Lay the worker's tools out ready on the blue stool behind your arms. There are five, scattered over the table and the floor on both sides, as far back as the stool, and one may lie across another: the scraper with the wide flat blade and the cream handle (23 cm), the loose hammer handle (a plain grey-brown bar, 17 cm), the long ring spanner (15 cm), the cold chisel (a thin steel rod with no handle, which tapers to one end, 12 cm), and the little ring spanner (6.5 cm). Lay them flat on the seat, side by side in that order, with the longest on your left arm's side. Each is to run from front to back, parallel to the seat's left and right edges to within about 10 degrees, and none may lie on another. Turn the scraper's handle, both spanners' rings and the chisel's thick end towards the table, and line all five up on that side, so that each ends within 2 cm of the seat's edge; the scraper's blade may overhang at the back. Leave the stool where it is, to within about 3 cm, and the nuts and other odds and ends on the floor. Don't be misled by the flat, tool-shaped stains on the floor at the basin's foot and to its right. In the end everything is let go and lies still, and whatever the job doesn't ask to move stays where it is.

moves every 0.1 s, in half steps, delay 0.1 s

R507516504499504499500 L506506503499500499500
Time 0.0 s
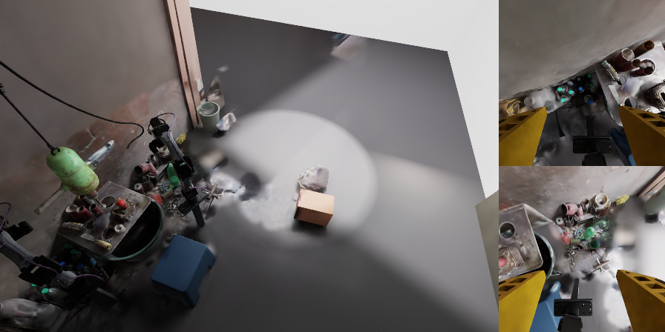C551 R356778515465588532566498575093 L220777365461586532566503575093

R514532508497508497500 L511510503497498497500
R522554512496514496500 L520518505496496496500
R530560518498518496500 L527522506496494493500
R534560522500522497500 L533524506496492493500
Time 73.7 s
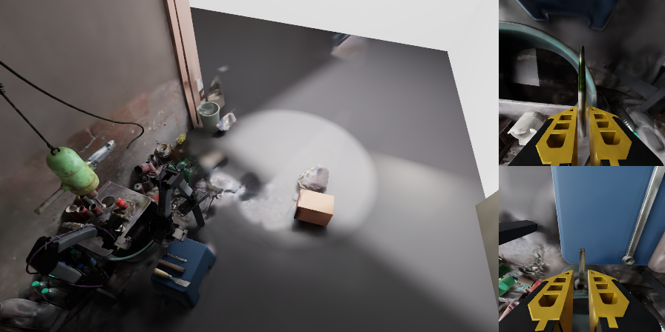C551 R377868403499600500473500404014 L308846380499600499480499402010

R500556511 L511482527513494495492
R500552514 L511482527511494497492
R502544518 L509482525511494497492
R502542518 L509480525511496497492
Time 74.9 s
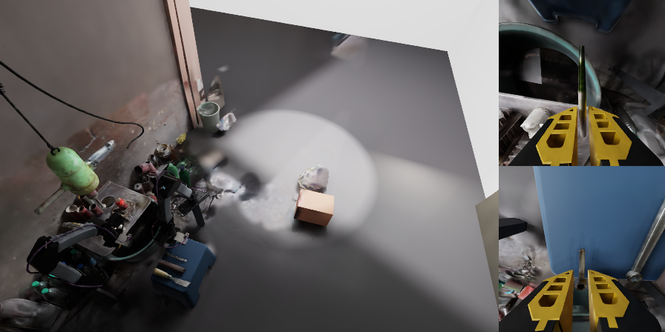C551 R377876401498600497475497403014 L310844384500600503483503401010

R506526528508502500490
R505522524507502498490
R502512516
R497504503
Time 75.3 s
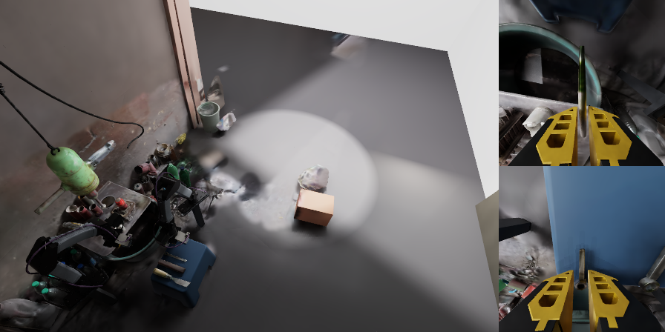C551 R378879405499600501475501403014 L310843384501600504483504402009

hold
hold
hold
hold
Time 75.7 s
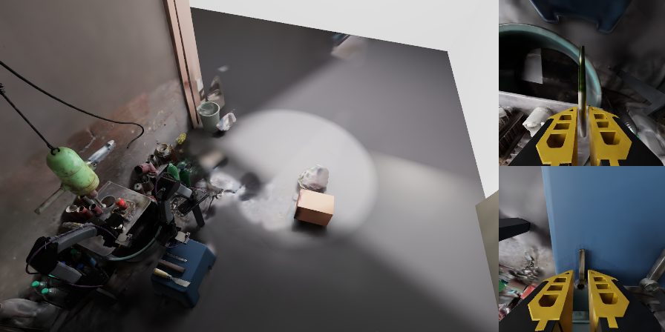C551 R377879404499600500475500403014 L310843384501600504483504402009

R501500501501500501522
R501500501501500501522
R501500501501500501518
hold
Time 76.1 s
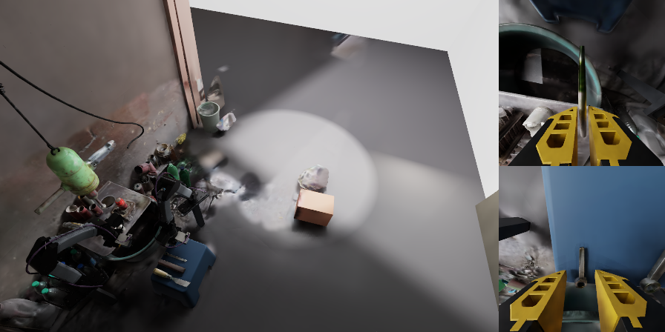C551 R377879404498600500475500403035 L310843384501600504483504402009

hold
hold
hold
hold
R495478485492500503500
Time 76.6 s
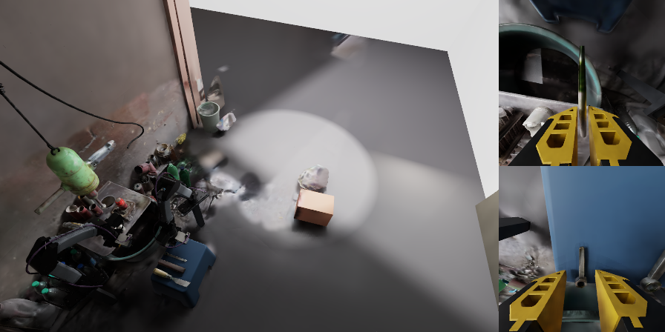C551 R377879404498600500475500403035 L310843384501600504483504402009

R488454469483500506500
R484426465479500508500
R481402465475502509500
R480400475479504508500
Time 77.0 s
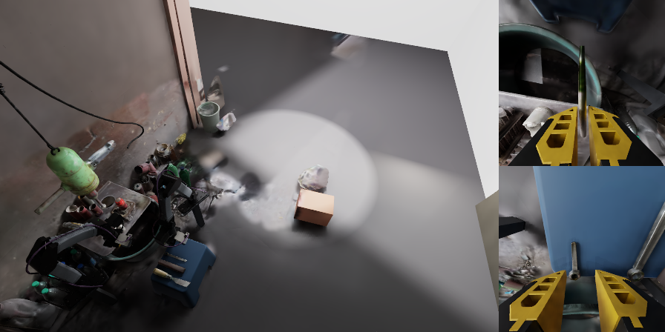C551 R376874401495600494475493403035 L310843384501600504483504402009

R479416513489514503500
R474430544499522499500
R478448546501522499500
R480456558504524496500
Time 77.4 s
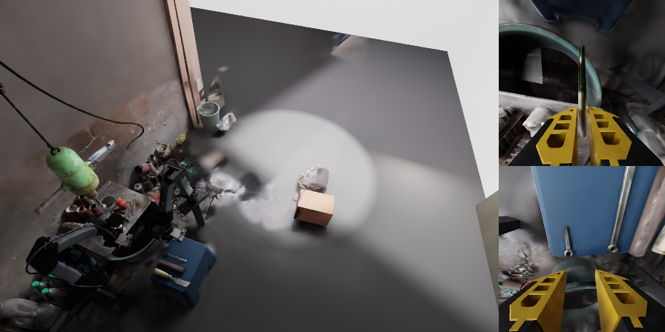C551 R372862402492599487469485406035 L310843384501600504483504402009

R483460570506526494500
R476456583507532493500
R477454585506534494500
R479456585504532493500
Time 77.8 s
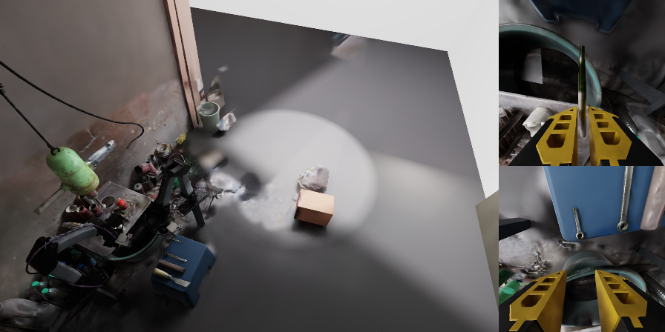C551 R367856411491599491455488412035 L310843384501600504483504402009

R484458589505532491500
R485460588505532491500
R489460587505528491500
R489460584504526490500 L516504501500502500492
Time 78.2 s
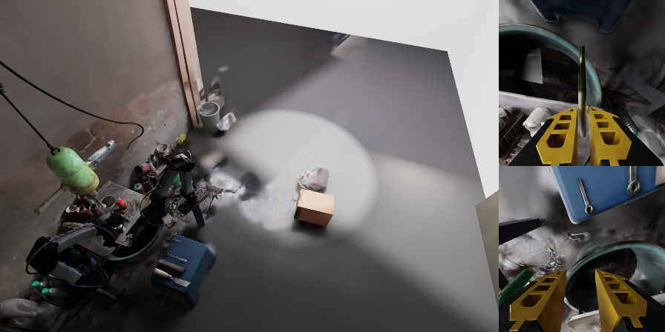C551 R362851425492600495436491423035 L310843384501600504483504402009

R491458582504526490500 L533508503
R488456580503526491500 L558514509499504499492
R485452574500526494500 L572522514497504500492
R482448571497526497500 L581532517
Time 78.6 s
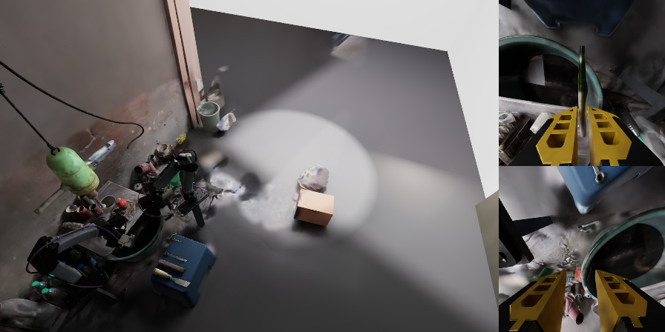C551 R359847441497600501420498440035 L317843384501600504478504402009

R483450573497524497500 L584536516496500502492
R487452568496522496500 L585534521
R490454565496520496500 L587534522499498499492
R495462537496508499500 L588536521499500499492
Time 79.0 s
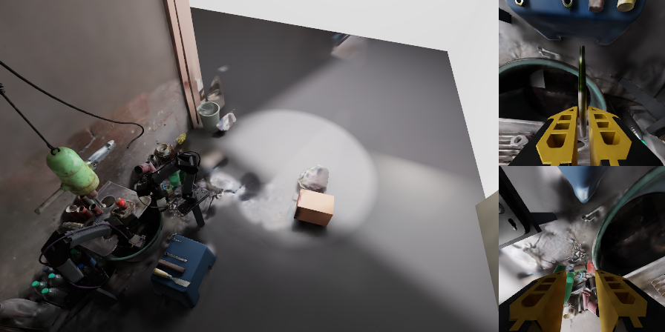C551 R356842454500600502410501456035 L330846385500600503475503403009

R500472514 L588538518
R503478497494492500500 L589542516497500500492
R501480496496494502500 L587542516497500500492
R498480493496494502500 L585544515
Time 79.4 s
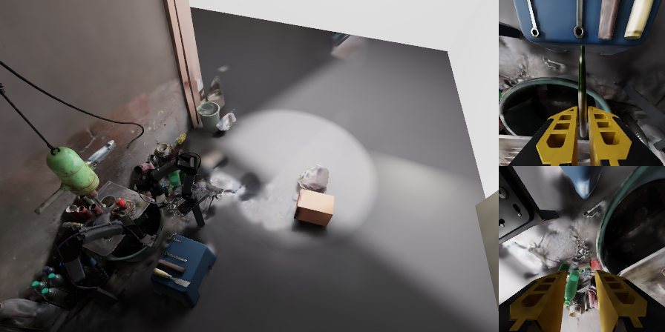C551 R356841457501600502409502458035 L345849388501600503472503404009

R498480493494496503500 L581544511496500502492
R497482494494496503500 L579548507494500503492
R500488494 L576552504493502504492
R500492494 L572556500492502509492
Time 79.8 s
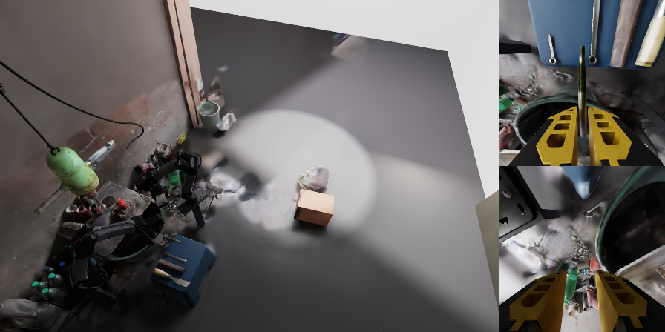C551 R356839456500600502410501456035 L361852391504600505470506405009

R501498496 L568558498492502509492
L565560496490502510492
L561564494490500510492
L552576495490500510492
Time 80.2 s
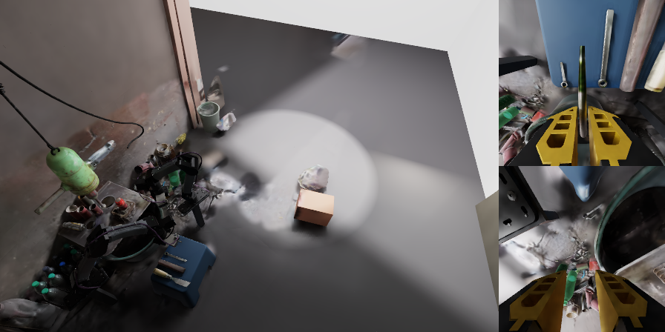C551 R356839456501600500411501455035 L375857393505600505467507406009

L538586492490500510492
L515578490489500512492
L500580489490498510492
L491576489492498509492
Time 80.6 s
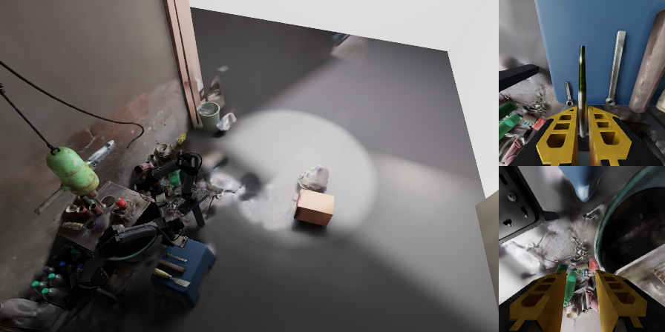C551 R356839456501600500411501455035 L382864393503600504466505406009

L493576490493498507492
L494576492493498507492
L496578493494498506492
L497572494494498503492
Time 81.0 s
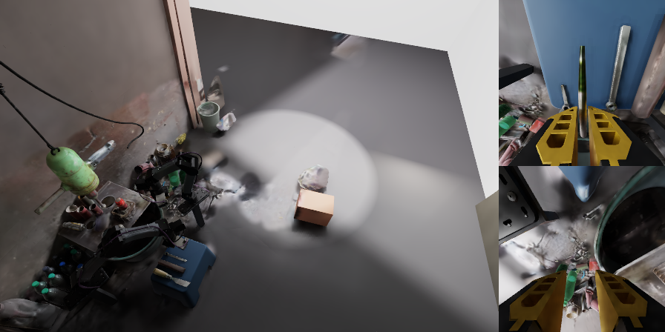C551 R356839456501600500410501455035 L381869392501600503466503406009

L498566496
L498564496
L494564492494498503492
L490570490494498506492
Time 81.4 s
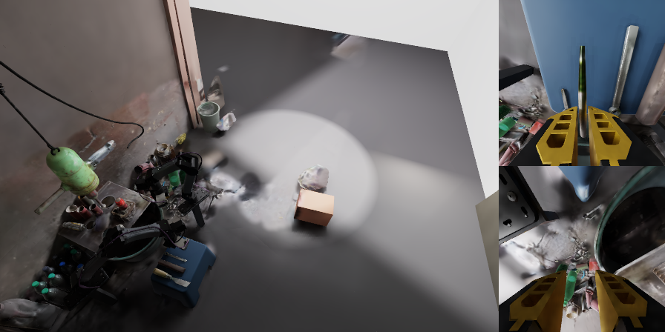C551 R356839456501600500410501455035 L382870393503600504466504406009

L488570489494498506492
L488566489494500506492
L487562488494500506492
L488558489494500506492
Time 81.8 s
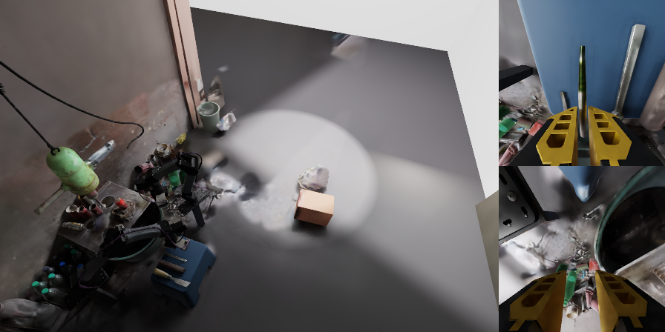C551 R356839456501600500410501455035 L382872393503600504467504406009

L487556488494500506492
L486556489493500507492
L486556489493500507492
L486548489494500506492
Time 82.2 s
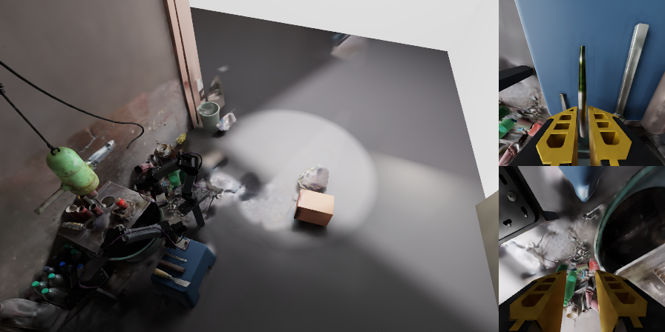C551 R356839456501600500410501455035 L382876393501600503467503406009

L491528492
L500506497
L509496503
L509496503
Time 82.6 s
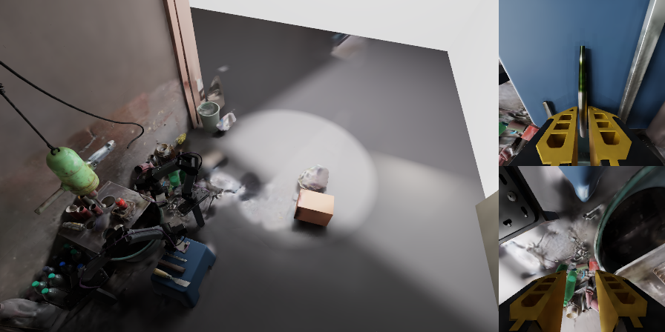C551 R356839456501600500410501455035 L379880392498600501466500406009

L509496503
L507496501
L507496501
L504496501
L504496501
L504496501
L504496501
L501496501
L499496501
L497496500
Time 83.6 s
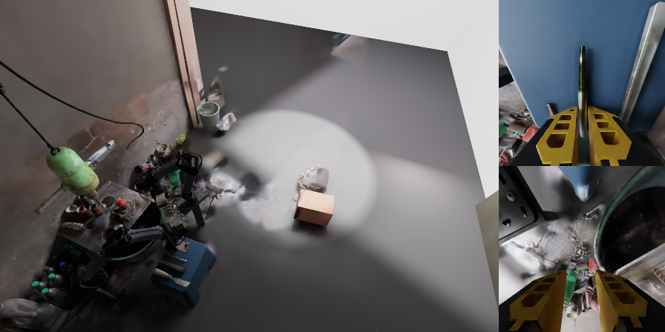C551 R356839456500600500410500455035 L381880392501600501466501406009

L499496501
L497496500
L499496501
L497496500
L497496500
L496498499
L496498499
L496498499499500501528
L496498499499500501528
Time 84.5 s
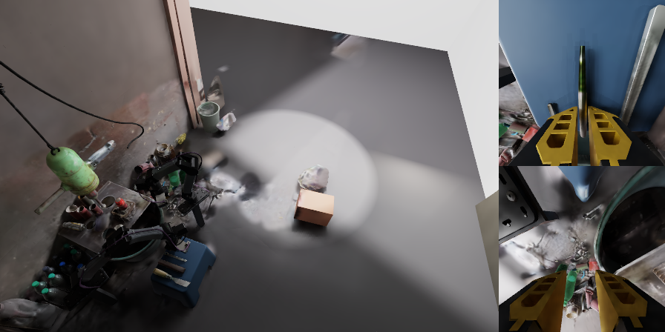C551 R356839456500600500410500455035 L381880392501600501466502406016

L496498499499500501521
L496498499
hold
hold
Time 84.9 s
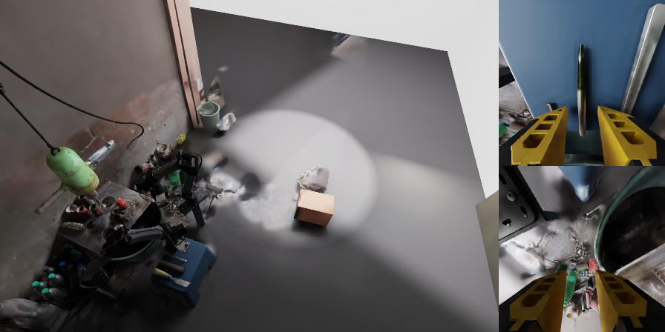C551 R356839456500600500410500455035 L381880392500600501466501406036

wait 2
L507474507504498496500
L516450512505498491500
L516408512507500490500
L519368512510500487500
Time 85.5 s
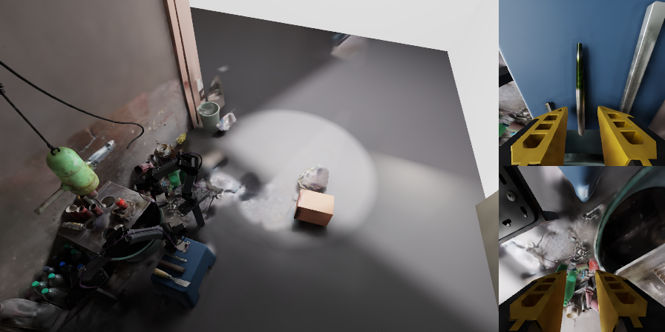C551 R356839456500600500410500455035 L380879392500600501466501406036

L500340500505500491500
L478334488501500499500
L466372478
L460412475495500509500
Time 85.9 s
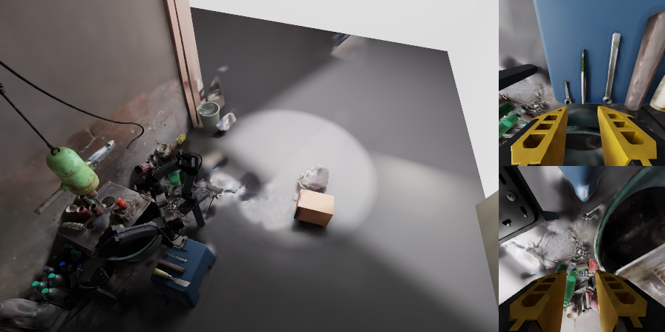C551 R356839456500600500410500455035 L381856392504600503467504406036

L468456481495500509500
L477478486496500507500
L489484495
L496484499
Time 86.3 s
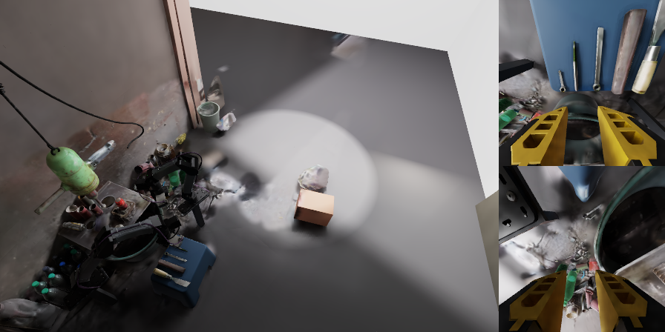C551 R356839456500600500410500455035 L377852389499600500466500406036

L497484500
L499484501
L500484500
L500484500
L500488500
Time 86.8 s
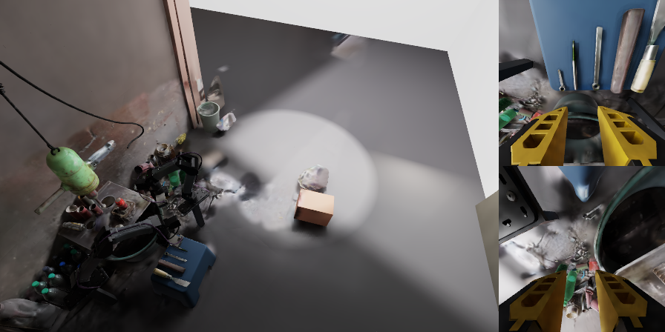C551 R356839456500600500410500455035 L377851389500600501466500406036

L497496500
hold
L496506499
L497506497
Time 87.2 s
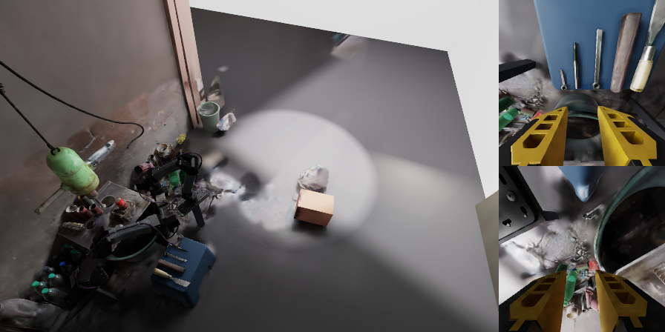C551 R356839456500600500410500455035 L377849389501600501466501406036

L499506499
hold
hold
hold
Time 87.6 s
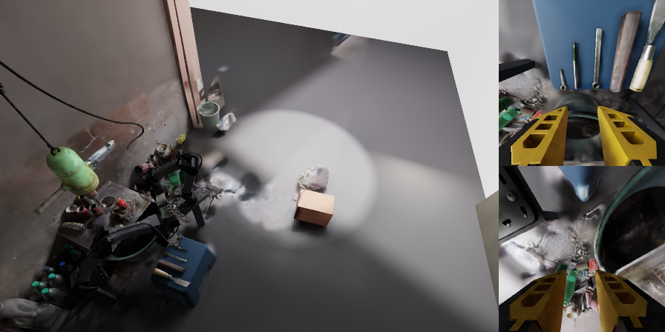C551 R356839456500600500410500455035 L377850389500600501466501406036

hold
hold
hold
hold
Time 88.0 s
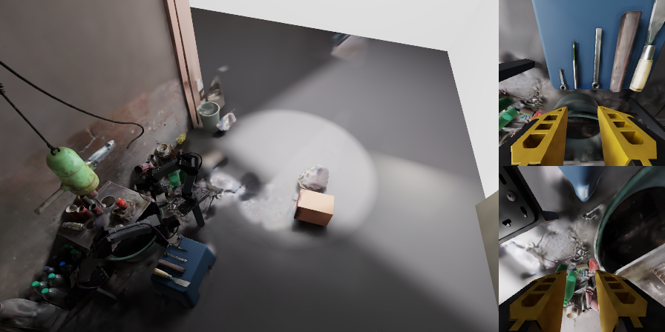C551 R356839456500600500410500455035 L377850389500600501466501406036

hold
hold
hold
hold
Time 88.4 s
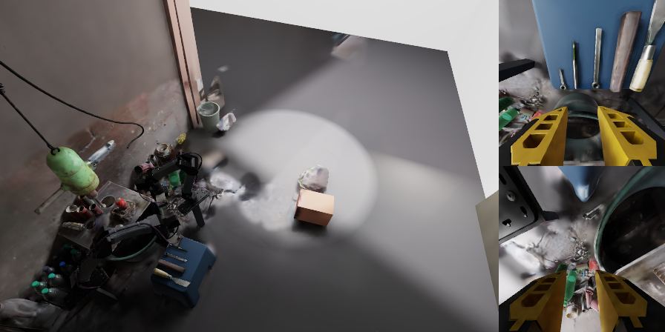C551 R356839456500600500410500455035 L377850389500600501466501406036

hold
hold
hold
hold
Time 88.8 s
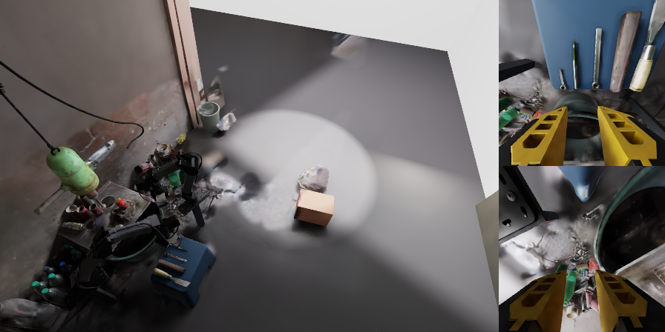C551 R356839456500600500410500455035 L377850389500600501466501406036

done
